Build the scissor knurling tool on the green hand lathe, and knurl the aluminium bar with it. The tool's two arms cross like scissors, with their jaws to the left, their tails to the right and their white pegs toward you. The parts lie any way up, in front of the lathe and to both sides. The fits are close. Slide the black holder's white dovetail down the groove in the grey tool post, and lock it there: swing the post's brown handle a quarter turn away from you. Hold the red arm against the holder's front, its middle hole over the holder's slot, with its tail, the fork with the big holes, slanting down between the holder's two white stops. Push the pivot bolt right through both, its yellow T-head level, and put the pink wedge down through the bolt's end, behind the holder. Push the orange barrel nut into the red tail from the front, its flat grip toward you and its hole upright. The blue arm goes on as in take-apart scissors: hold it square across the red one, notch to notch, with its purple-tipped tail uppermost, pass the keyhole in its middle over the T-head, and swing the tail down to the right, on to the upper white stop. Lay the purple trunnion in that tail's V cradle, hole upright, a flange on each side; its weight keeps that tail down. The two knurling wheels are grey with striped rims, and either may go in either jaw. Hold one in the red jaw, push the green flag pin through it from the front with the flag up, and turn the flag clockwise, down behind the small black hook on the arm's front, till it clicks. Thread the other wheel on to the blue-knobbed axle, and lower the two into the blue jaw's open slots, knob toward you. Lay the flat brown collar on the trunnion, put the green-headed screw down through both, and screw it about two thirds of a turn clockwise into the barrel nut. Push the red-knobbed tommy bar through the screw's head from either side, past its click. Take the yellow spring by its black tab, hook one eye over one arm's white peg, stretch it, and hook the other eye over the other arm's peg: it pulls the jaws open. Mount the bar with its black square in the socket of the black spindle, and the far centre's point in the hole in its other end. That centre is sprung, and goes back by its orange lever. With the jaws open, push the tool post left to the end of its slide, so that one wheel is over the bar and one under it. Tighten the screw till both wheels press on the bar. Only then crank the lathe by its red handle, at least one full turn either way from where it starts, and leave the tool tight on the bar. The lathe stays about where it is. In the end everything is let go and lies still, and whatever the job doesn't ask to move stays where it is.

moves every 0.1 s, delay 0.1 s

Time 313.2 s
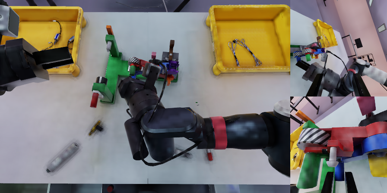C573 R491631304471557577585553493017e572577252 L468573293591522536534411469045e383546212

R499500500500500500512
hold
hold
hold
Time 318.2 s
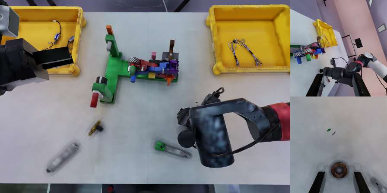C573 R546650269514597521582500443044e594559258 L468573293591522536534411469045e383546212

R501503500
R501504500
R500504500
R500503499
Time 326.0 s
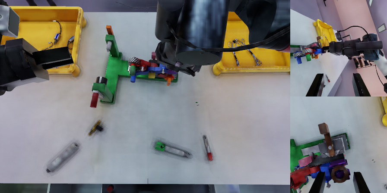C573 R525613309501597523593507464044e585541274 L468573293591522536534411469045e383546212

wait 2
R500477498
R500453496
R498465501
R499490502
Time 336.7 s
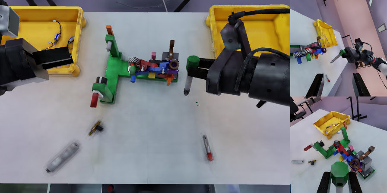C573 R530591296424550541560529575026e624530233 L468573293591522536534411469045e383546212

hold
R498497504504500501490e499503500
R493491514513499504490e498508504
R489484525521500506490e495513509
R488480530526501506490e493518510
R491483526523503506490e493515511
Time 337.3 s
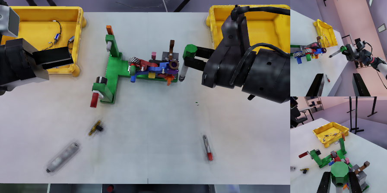C573 R527586303421534551558513580026e623533235 L468573293591522536534411469045e383546212

R495489516515502503490e495509508
R498495507506500501490e498503504
R499498502
hold
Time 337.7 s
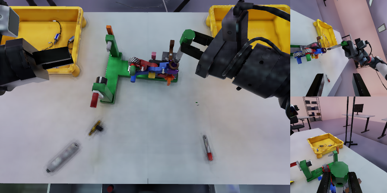C573 R526582309421521558559501580026e621537238 L468573293591522536534411469045e383546212

hold
hold
R500501501
R500502501
R499502501
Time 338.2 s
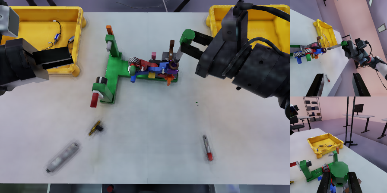C573 R526582309421521558559501580026e621537238 L468573293591522536534411469045e383546212

R499502500
R500502500
R500503500
R499502500
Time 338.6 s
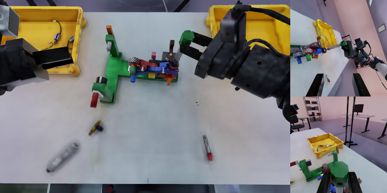C573 R525583309421521558559501580026e621538238 L468573293591522536534411469045e383546212

R499502500
R500503501
R500503500
R500502500
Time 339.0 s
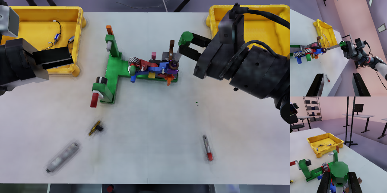C573 R525584309421521558559501581026e621539238 L468573293591522536534411469045e383546212

R500502500
R499503500
R499502501
R500503500
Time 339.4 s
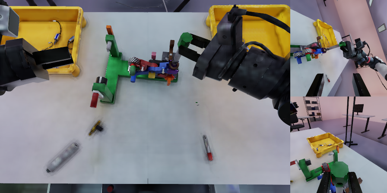C573 R525585309421521558559502580026e621540238 L468573293591522536534411469045e383546212

R500503500500500499490
R499502500
R499503500
R500503500
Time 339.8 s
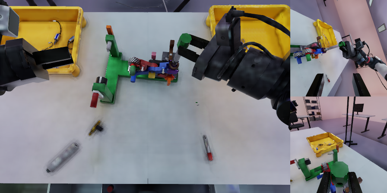C573 R525586309421521558559501581026e620540238 L468573293591522536534411469045e383546212

R500503500
R500502500
R500502500
R500503500
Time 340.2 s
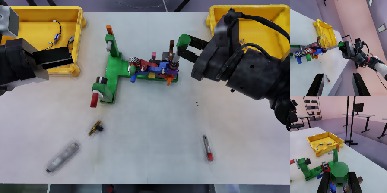C573 R524587309421522558559501580026e620541238 L468573293591522536534411469045e383546212

R500503500
R500503500
R500502501
R500502501
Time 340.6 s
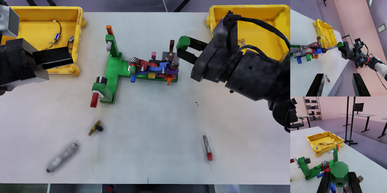C573 R525588309421522558559501580026e620541239 L468573293591522536534411469045e383546212

R500502500
R500502500
R500502500
R500502501
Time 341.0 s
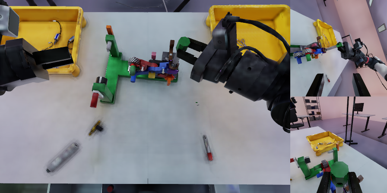C573 R525589309421522558559501580026e620542239 L468573293591522536534411469045e383546212

R499503501
R499502500
R500502500
R500503500
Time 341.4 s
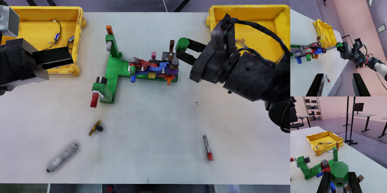C573 R524590309421522558559501580026e619542239 L468573293591522536534411469045e383546212

R500503500
R500502500
R500502501
R500502501
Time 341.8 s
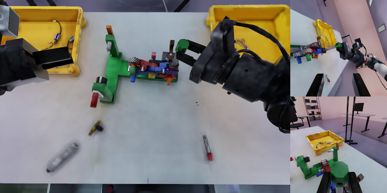C573 R525591309421522558559501580026e619543239 L468573293591522536534411469045e383546212

R499502500
R499502500
R500503500
R500503500
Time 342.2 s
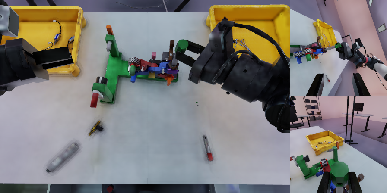C573 R524592309421522558559501580026e619543239 L468573293591522536534411469045e383546212

R500502500
R500502500
R500503500
R499502500
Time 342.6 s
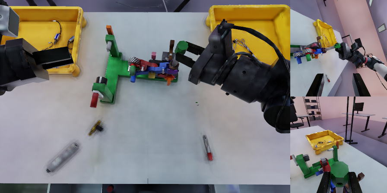C573 R524593309421522558559501580026e619544240 L468573293591522536534411469045e383546212

R499502501
R500503501
R500502500
R500502500
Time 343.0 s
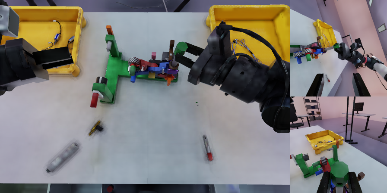C573 R524594309421522558559501580026e618545240 L468573293591522536534411469045e383546212

R499502500
R499502500
R500503500
R500503500
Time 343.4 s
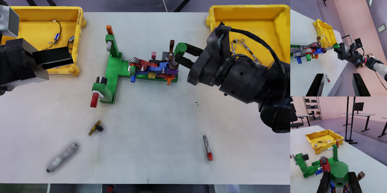C573 R524595309421522558559501580026e618545240 L468573293591522536534411469045e383546212

R500502500
R499502500
R499502501
R500502500
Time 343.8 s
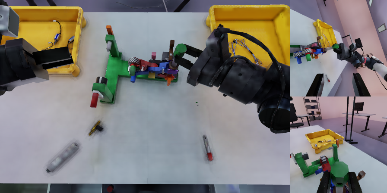C573 R524596309421522558559501580026e618546240 L468573293591522536534411469045e383546212

R500502500
R500502500
R499502500
R499502501
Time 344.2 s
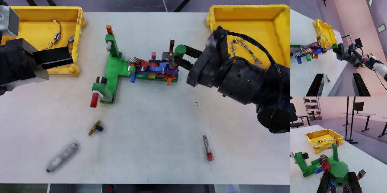C573 R524597309421522558559501580026e617546240 L468573293591522536534411469045e383546212

R500502500
R500502500
R500503500
R499502500
